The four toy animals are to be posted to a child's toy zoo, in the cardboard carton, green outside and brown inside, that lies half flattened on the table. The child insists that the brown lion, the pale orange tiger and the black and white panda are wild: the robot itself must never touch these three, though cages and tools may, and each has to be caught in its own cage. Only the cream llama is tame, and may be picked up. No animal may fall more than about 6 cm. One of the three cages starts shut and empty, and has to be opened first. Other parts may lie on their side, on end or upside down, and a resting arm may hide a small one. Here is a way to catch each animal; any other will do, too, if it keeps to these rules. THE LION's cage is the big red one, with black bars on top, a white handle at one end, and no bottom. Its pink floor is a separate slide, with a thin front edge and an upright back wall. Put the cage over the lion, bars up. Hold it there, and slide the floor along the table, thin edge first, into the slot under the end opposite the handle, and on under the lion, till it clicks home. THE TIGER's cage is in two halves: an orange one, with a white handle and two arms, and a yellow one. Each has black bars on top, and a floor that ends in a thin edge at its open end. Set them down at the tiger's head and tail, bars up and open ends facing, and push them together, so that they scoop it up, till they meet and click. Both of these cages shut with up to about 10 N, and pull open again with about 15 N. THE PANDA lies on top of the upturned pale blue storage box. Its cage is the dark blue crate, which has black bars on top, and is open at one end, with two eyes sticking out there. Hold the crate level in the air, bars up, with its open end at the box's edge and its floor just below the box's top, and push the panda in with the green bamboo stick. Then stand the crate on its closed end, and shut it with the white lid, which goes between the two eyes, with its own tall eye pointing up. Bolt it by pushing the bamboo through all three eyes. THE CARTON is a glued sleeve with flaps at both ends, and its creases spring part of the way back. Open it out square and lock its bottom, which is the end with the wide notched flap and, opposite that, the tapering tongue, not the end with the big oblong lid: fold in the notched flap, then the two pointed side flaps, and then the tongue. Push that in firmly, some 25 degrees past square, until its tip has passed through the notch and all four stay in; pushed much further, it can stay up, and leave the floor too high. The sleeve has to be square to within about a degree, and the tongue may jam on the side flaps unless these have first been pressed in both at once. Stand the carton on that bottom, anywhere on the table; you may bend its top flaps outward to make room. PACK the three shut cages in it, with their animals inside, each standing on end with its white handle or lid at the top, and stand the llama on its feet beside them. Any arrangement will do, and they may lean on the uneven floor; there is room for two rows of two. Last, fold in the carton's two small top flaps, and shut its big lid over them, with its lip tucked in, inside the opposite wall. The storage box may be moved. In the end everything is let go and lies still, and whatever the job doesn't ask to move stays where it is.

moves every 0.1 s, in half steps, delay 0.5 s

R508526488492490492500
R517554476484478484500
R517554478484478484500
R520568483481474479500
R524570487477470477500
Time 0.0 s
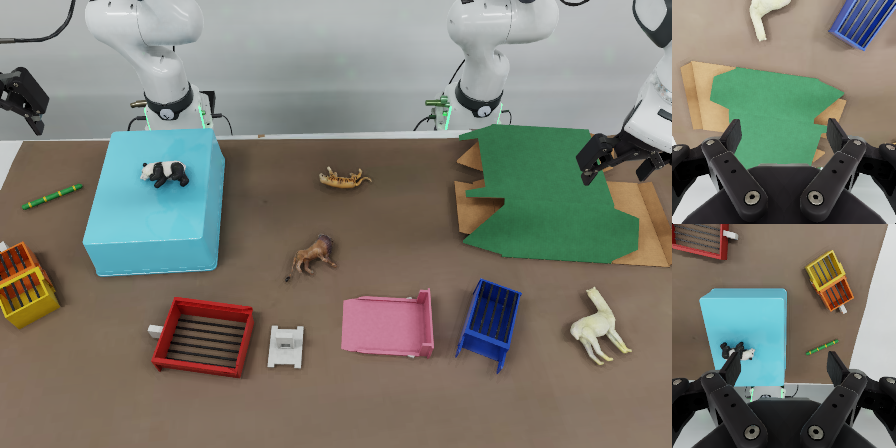C554 R385630380498600508400498493088e394583491 L613653382503599511400504493087e602585493

R522552495479476479500
R524558499477474477500
R528562495475470475500
R524548497479476479500
R522558495477474479460
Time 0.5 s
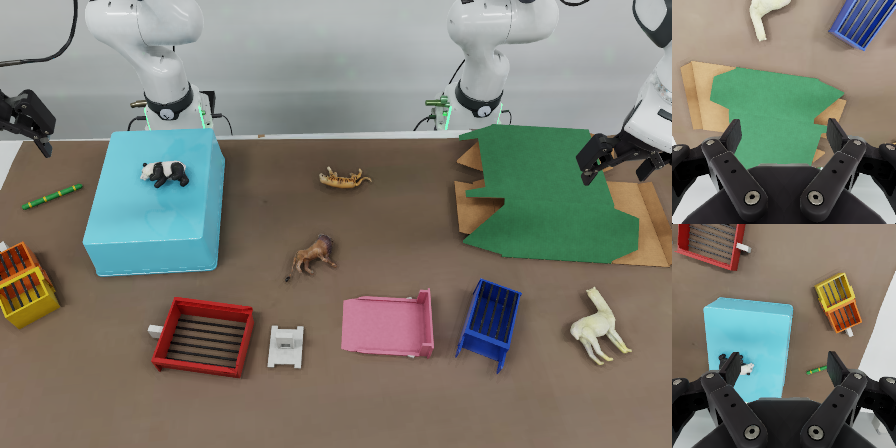C554 R388640373506600500402505480088e394583491 L613653382503599511400504493087e602585493

R528562489475472477460
R524548493479476479460
R524556491477474479468
R526560485475472477483
R522548487478478481493
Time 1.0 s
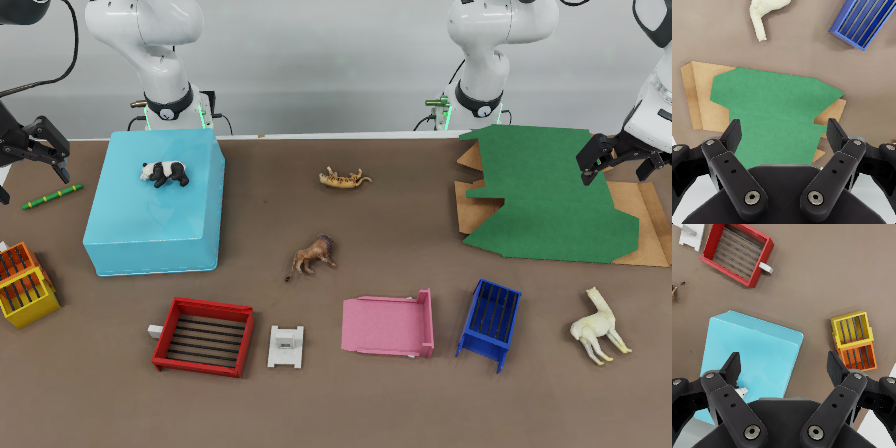C554 R391652369519598490408514463088e393582494 L613653382503599511400504493087e602585493

R523560481478476481500
R527568473475472477500
R523554475478476481500
R521566471478476481500
R523570467477472479500
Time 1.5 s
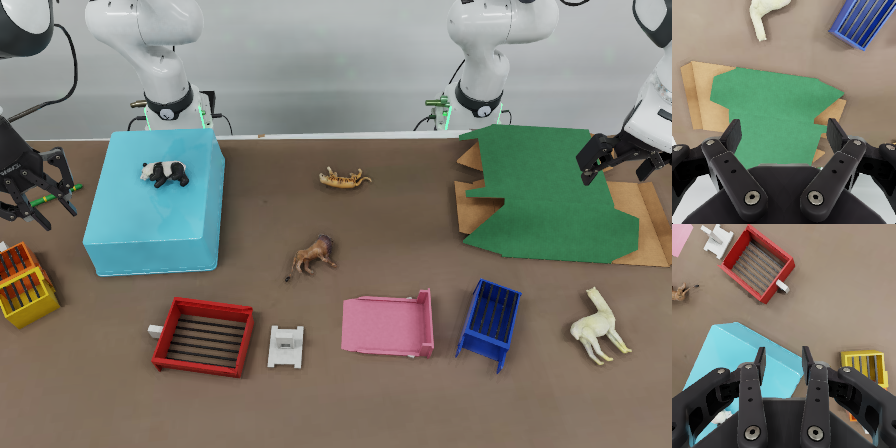C554 R395663366534592482418520446040e393582493 L613653382503599511400504493087e602585493

R521554471478478483500
R519564468478476483500
R521568465475474479500
R517552470478478483500
R515560466478476481500
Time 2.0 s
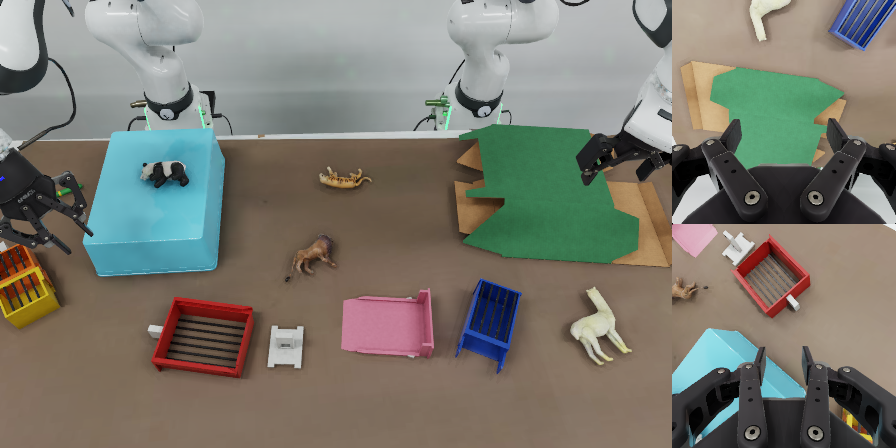C554 R400674362549584478431522431040e392584488 L613653382503599511400504493087e602585493

R517564462477472479500
R517544464480476481500
R517554458479474479500
R523558453477472475500
R521544459481476479500
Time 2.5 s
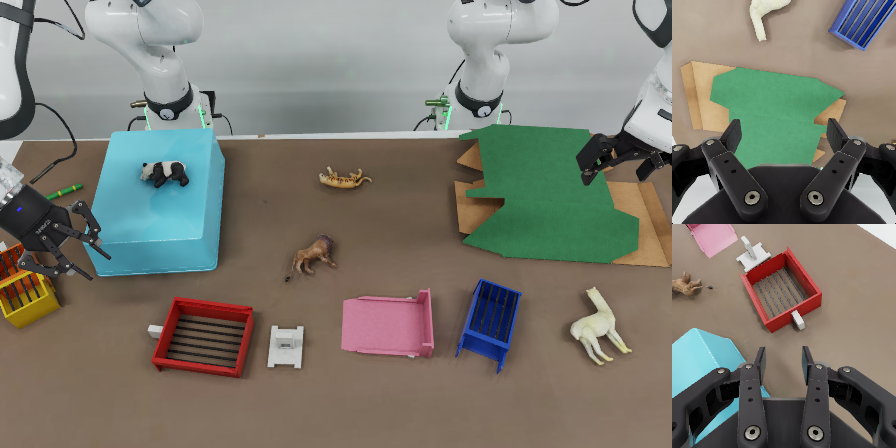C554 R403687358561576477445519418040e392587478 L613653382503599511400504493087e602585493

R519550456481476477500
R519548454481476479500
R521544457479476477500
R515530462484484484500
R513524464486486484500
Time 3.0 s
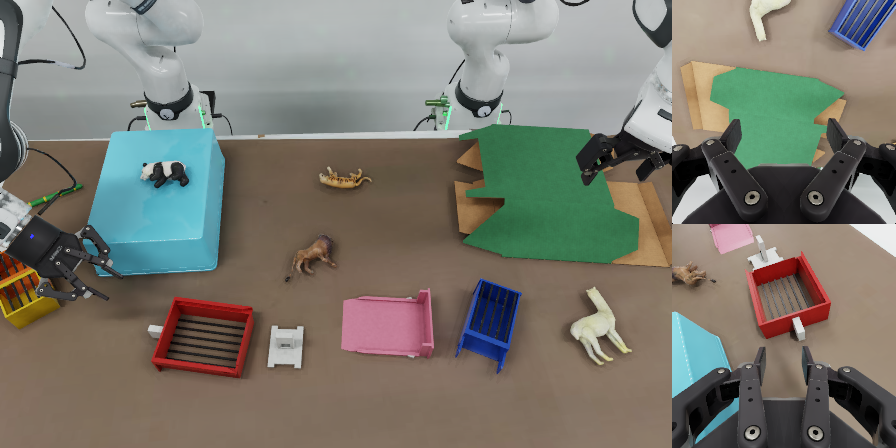C554 R407699354573565479462514409040e390593466 L613653382503599511400504493087e602585493

R511516466486488486500
R513512468486488486500
R511510472486490486500
R509510474488490488500
R509510476490492488500
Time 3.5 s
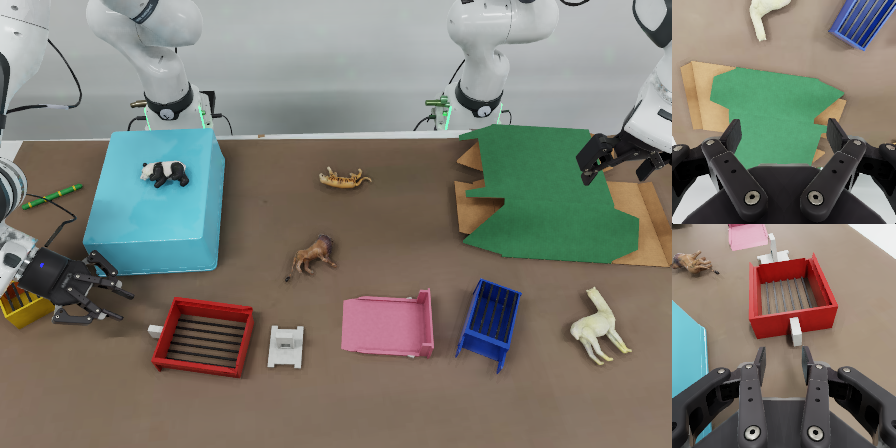C554 R409709350581557484475509404040e387602455 L613653382503599511400504493087e602585493

R509508474490492488500
R509508474490492488500
R507504476490494488500
R505500480492496490500
R504494482494498492500
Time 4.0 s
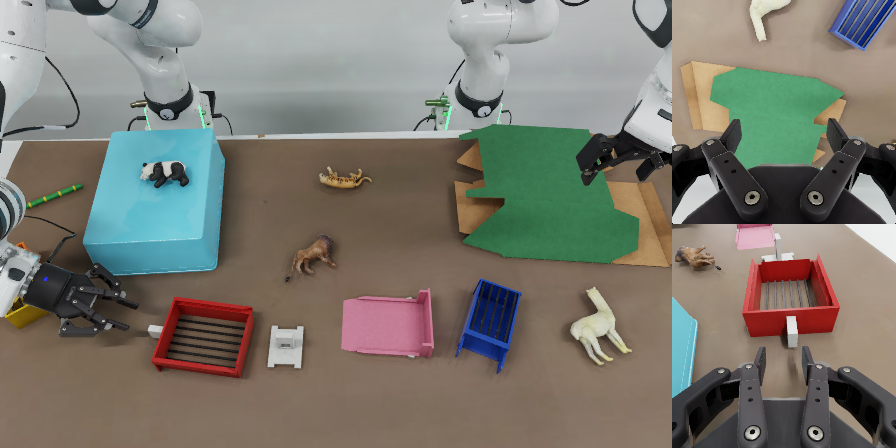C554 R411712348584552487482505402040e386607450 L613653382503599511400504493087e602585493

R504490484494500492500
R504488484494500494500
R504488486494500494500
R502492488496500494500
R500496492
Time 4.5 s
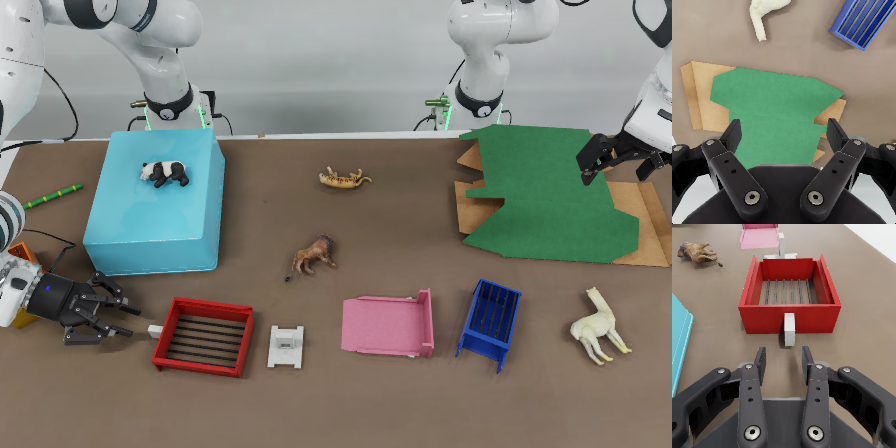C554 R412715347586549489486503401040e384610447 L613653382503599511400504493087e602585493

R500500496
hold
hold
hold
hold
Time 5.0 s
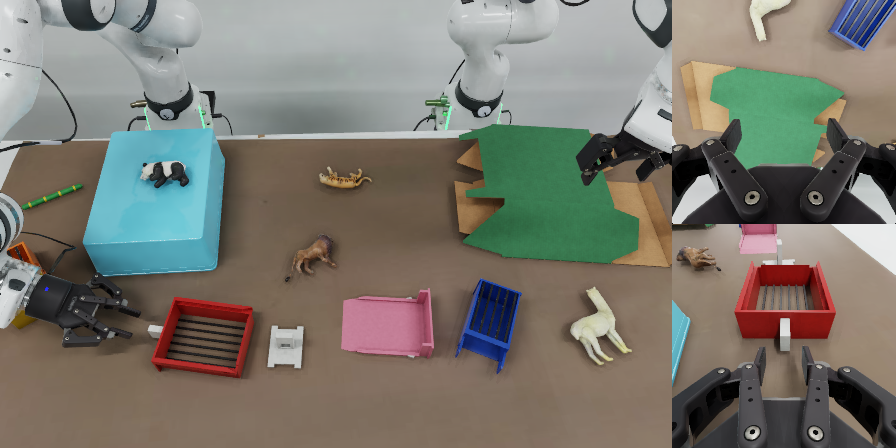C554 R412713345588546488486501401040e383611446 L613653382503599511400504493087e602585493

hold
hold
R514506500
R526514501
R526514501
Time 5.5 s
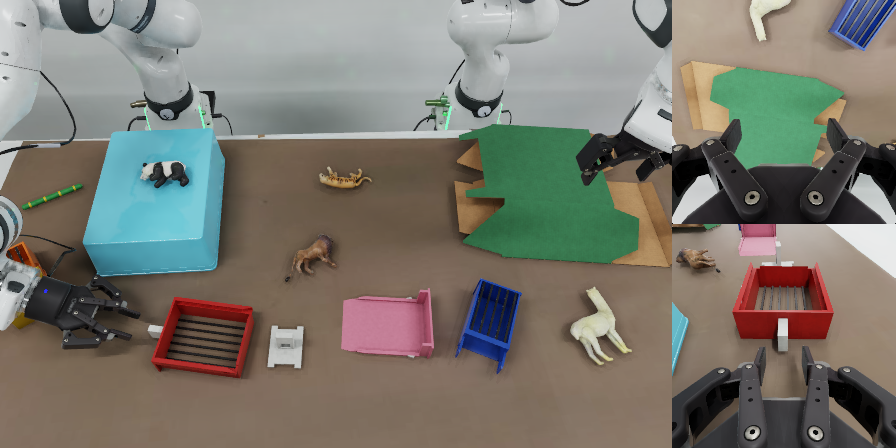C554 R412714345588546488486501401040e383612446 L613653382503599511400504493087e602585493

R530520499
R528524499
R526524499
R520522499500504504500
R516520500500504506500
R514518500500504506500
R516518502
R518518502
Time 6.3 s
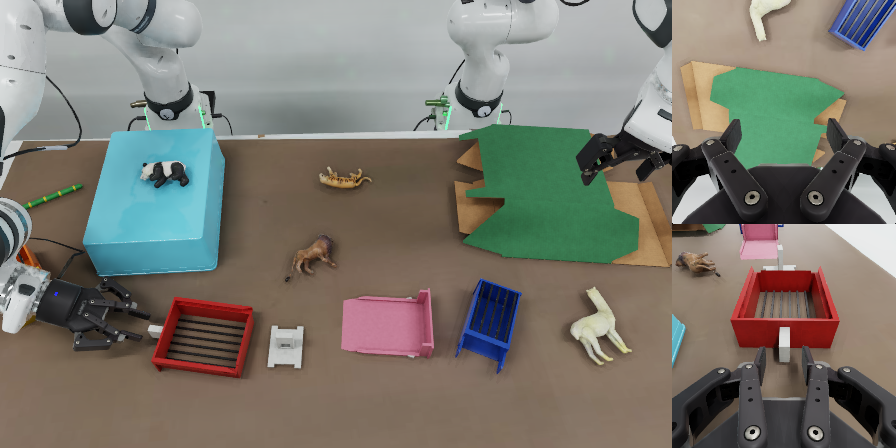C554 R418715345589545489487501401040e384613445 L613653382503599511400504493087e602585493

R518520504
R514520506
R508518506
R504514506
R502512506
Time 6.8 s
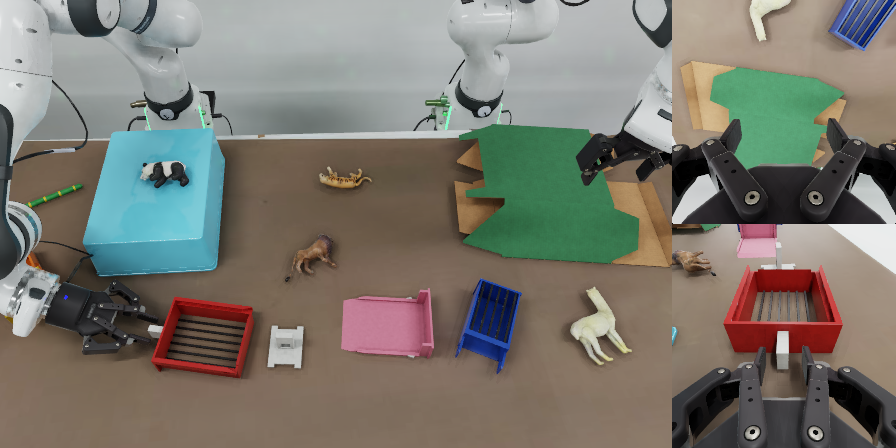C554 R421716344589545489487501401040e385613444 L613653382503599511400504493087e602585493

R500510506
R500510506
R502508508
R502504508
R502498506
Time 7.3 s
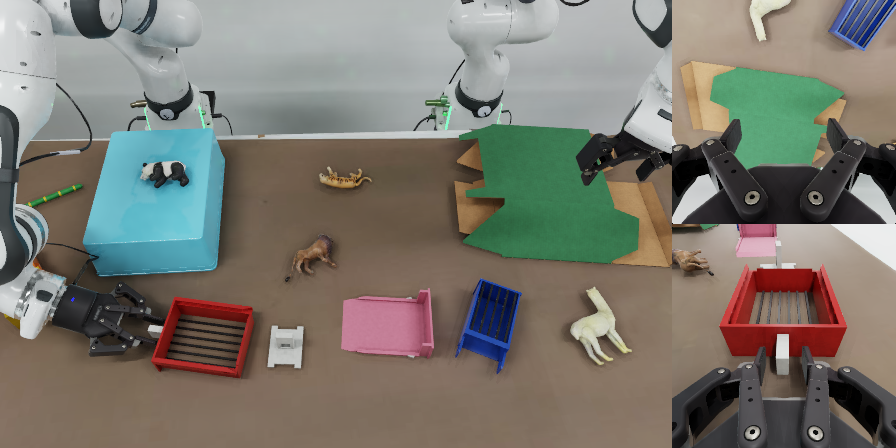C554 R422718344588545489487501401040e386614444 L613653382503599511400504493087e602585493

R500494504
R498490504
R498490504
R498494504
R498498502
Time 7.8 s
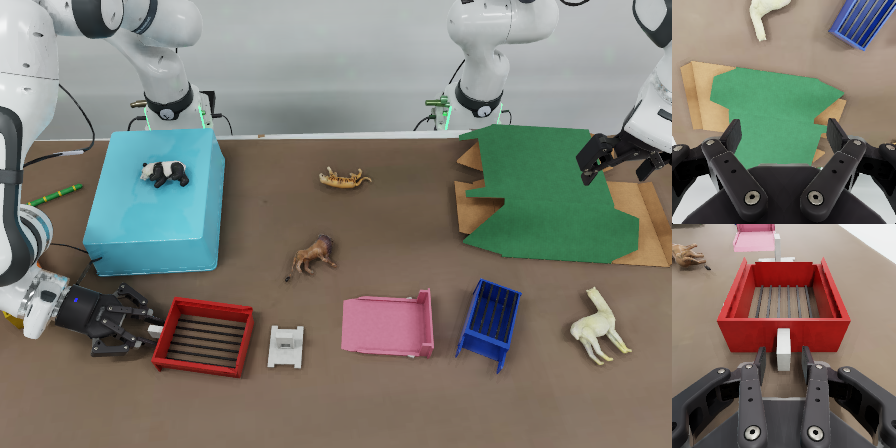C554 R423720344588547488485501401040e387613444 L613653382503599511400504493087e602585493

hold
hold
hold
hold
hold
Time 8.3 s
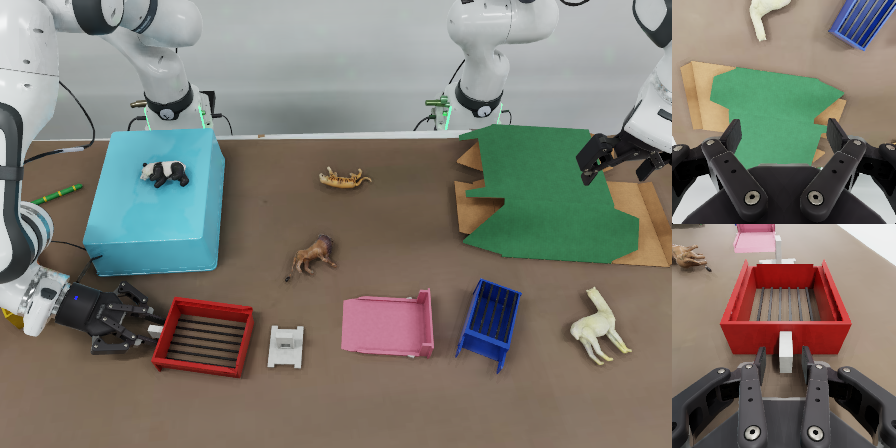C554 R423718345587547487485501401040e387613445 L613653382503599511400504493087e602585493

R498502498500500500460
R500502498500500500460
R500502498500500498461
R500502498500500498475
R500502498500500498488
R500502498500500498488
R500502498500500498488
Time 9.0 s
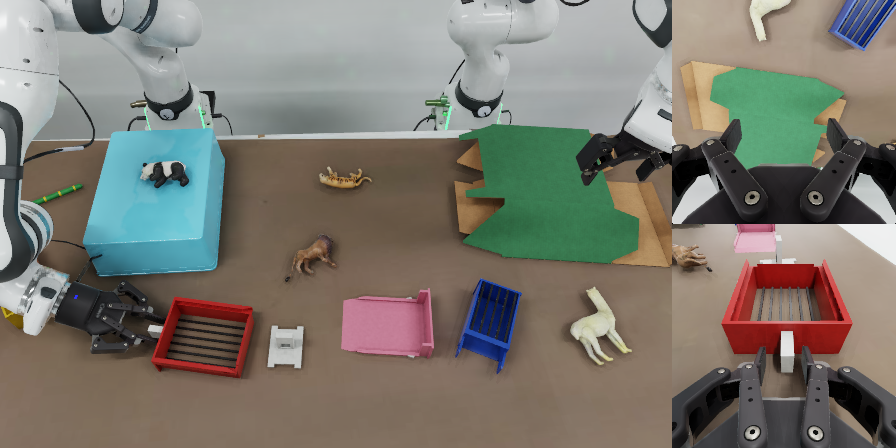C554 R422719345587547487485501401025e387612445 L613653382503599511400504493087e602585493

hold
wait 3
R500460500502500500490
R500418500504502502490
R498406502516514504490
R498400506528524509490
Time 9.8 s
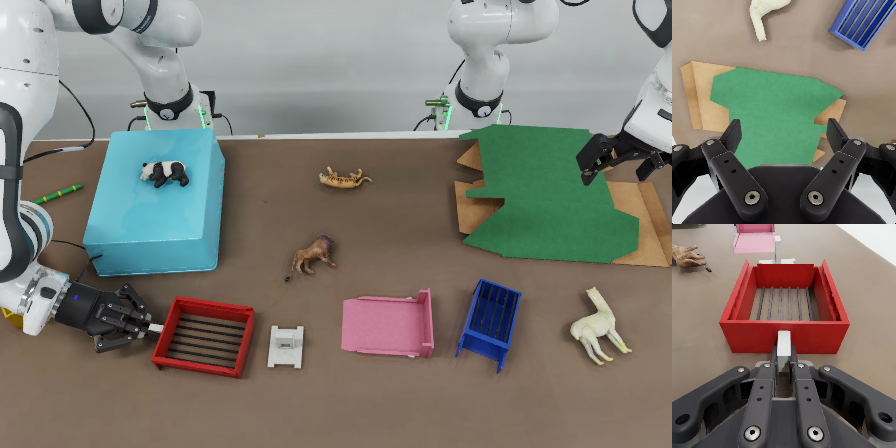C554 R422719344588547487485501401013e387611446 L613653382503599511400504493087e602585493

R498412514536530513490
R499430524542534519490
R501442530543534521490
R499448534543534521490
R499448532543534521490
R497448532543536521490
R497446530541536521490
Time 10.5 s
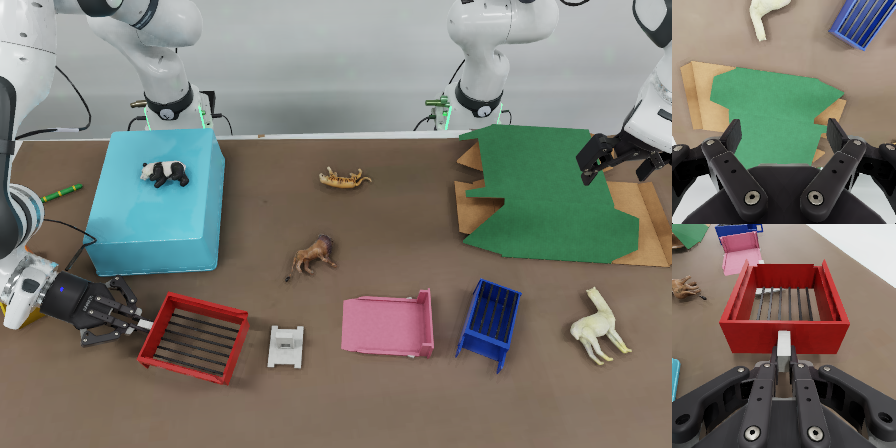C554 R422706342585550481471514405013e389606451 L613653382503599511400504493087e602585493

R499444528541538521490
R501444526541538521490
R501444526540538519490
R503444524540538519490
R503446524540538519490
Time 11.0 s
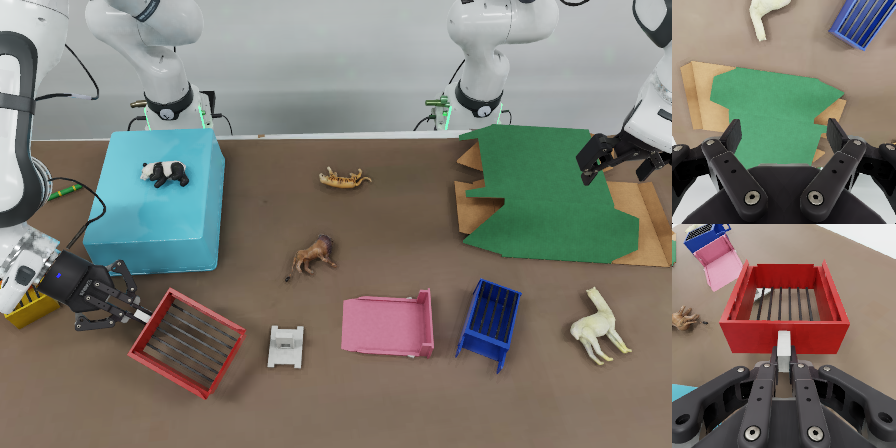C554 R422698343575563479449534421013e393598459 L613653382503599511400504493087e602585493

R503446522539538521490
R504444516537538521490
R506440512537538521490
R506438508538538519490
R510440508538538519490
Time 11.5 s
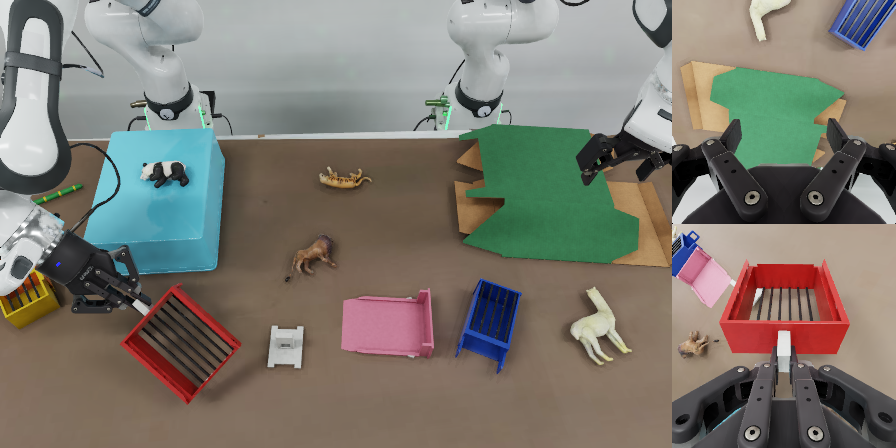C554 R424691346564574482430547446013e397594465 L613653382503599511400504493087e602585493

R510442506538536519490
R514446506540536519490
R516450506539536521490
R520456503539538521490
R522462497539538523490
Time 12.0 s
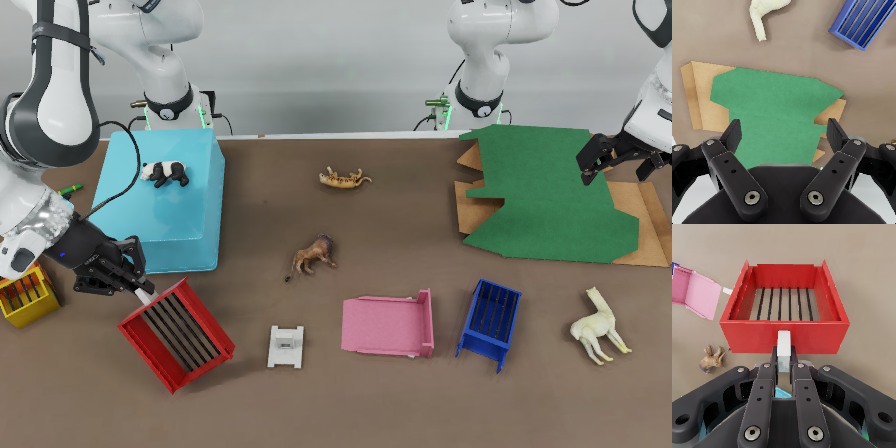C554 R426684349553584489417550477013e399592469 L613653382503599511400504493087e602585493

R524470495537538523490
R522476493537538523490
R522482493537538523490
R522484493539536525490
R522486493539536525490
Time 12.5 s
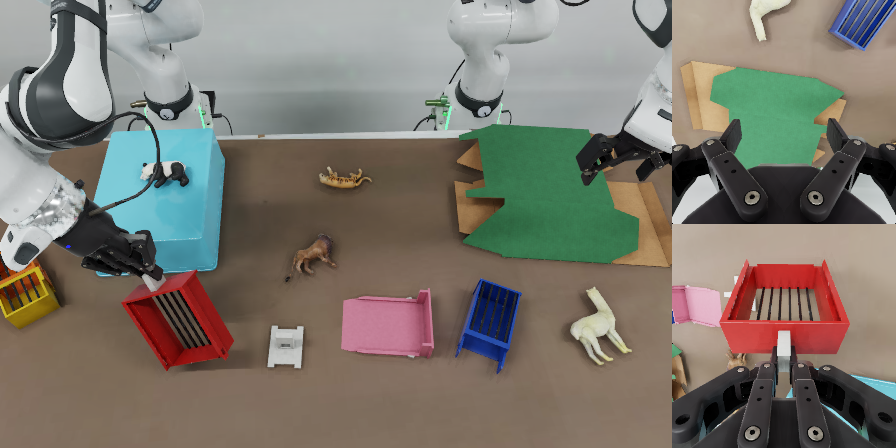C554 R432677352546589500411545509013e401592468 L613653382503599511400504493087e602585493

R522490493537536527490
R522494493537538527490
R524498495537538527490
R522500497535536527490
R524500497535534525490
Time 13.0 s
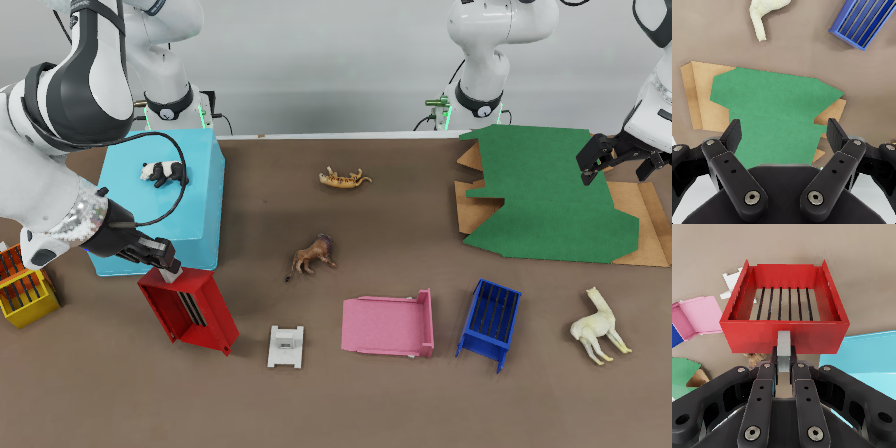C554 R439675354540590515414532539013e405597462 L613653382503599511400504493087e602585493

R518510492525528521490
R512516490518520516490
R508514488510514512490
R504510490506510510490
R502504492502508508490
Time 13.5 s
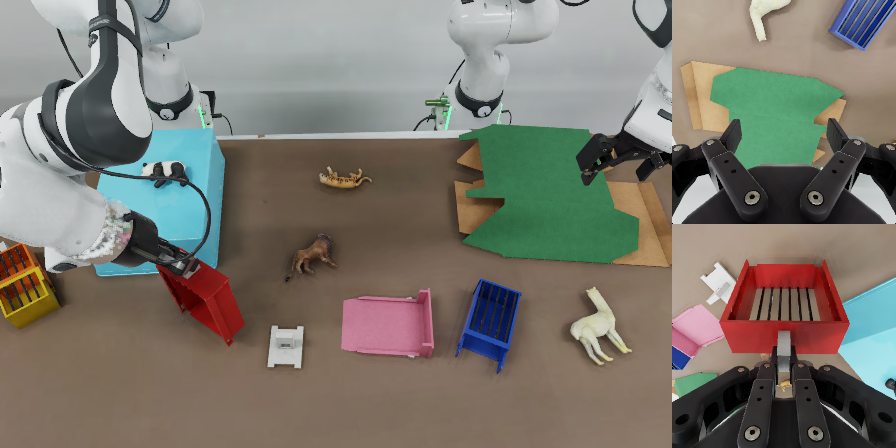C554 R446677357535588531424508564013e408604453 L613653382503599511400504493087e602585493

R502500492500506506490
R502500492500506506490
R502506492500506506490
R502512492500506506490
R502512492500506506490
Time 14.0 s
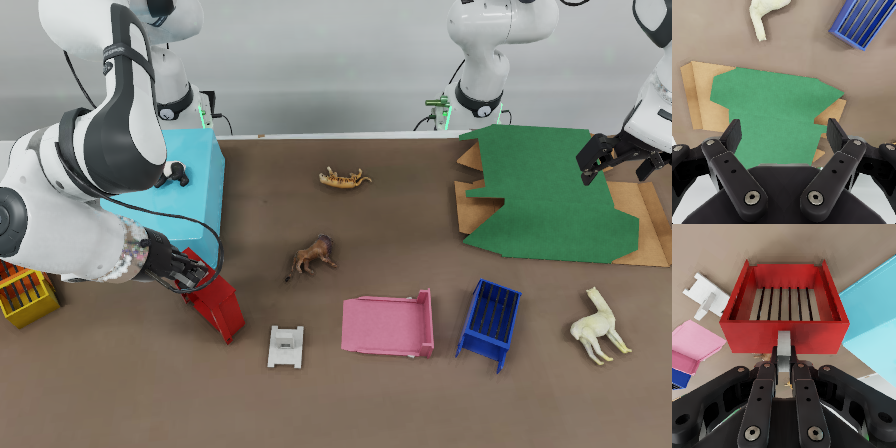C554 R447682356534587535427500568013e410608449 L613653382503599511400504493087e602585493

R502512492500506506490
R502512492500506506490
R502512492500506506490
R500512492500504506490
R500512492498504506490
R498512492
R498512492
R498512492
R498512492
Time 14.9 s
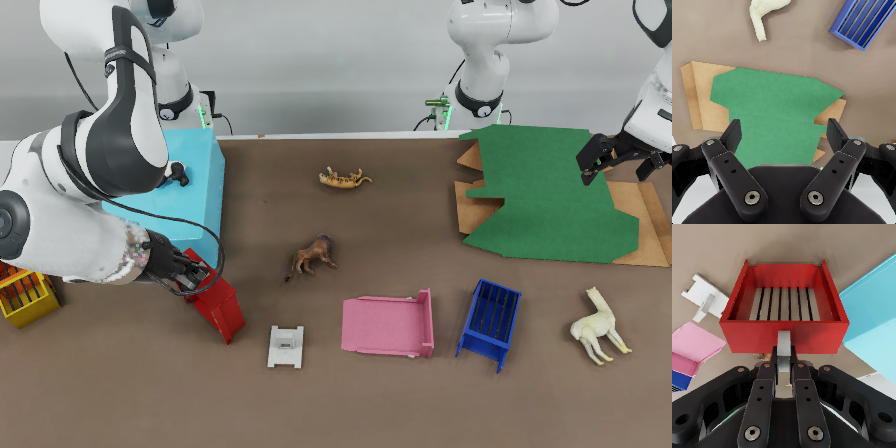C554 R447682357533587535428500569013e410609449 L613653382503599511400504493087e602585493

R498512492
R498512492
R498512492
R498512492
R498512492498502504528
R498512492498502504528
R498512492498502504528
R498510492498502504518
R498498496498500502506
R496490498
R496490498
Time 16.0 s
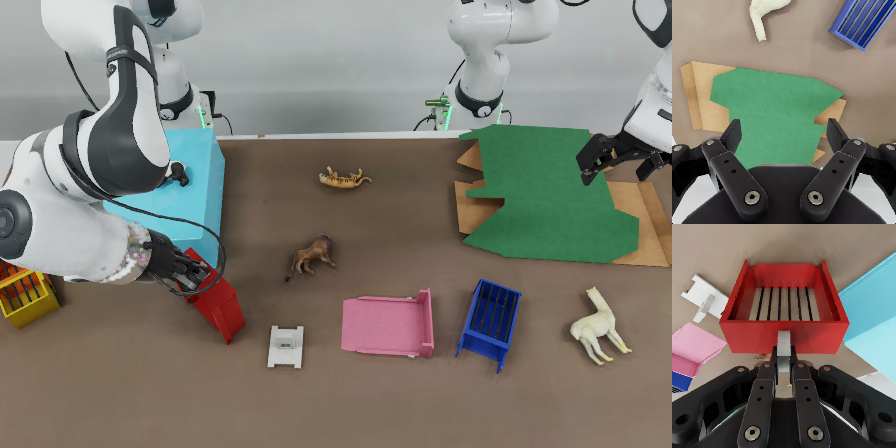C554 R447682356533587535428499570023e410609449 L613653382503599511400504493087e602585493

R496490500
R498490502
R498490502
R498492504
R498492504
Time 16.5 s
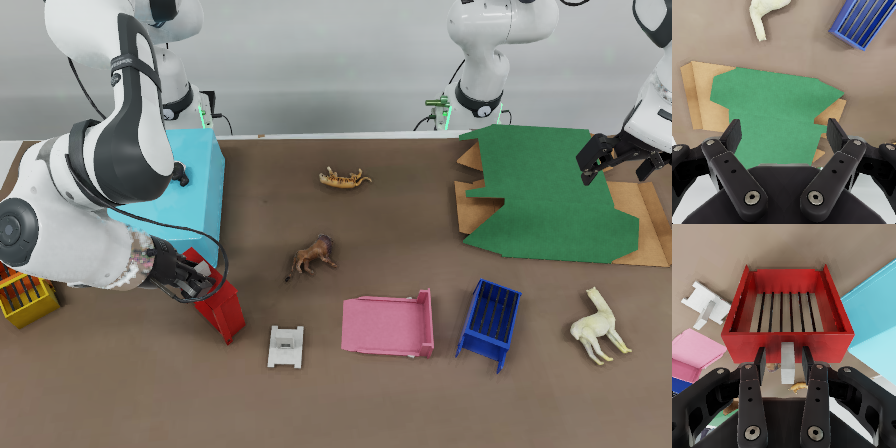C554 R447685355533588535429499570041e411610448 L613653382503599511400504493087e602585493

R492480498
R486468494
R480456487
R474450483
R480466487496500510500 L478518489
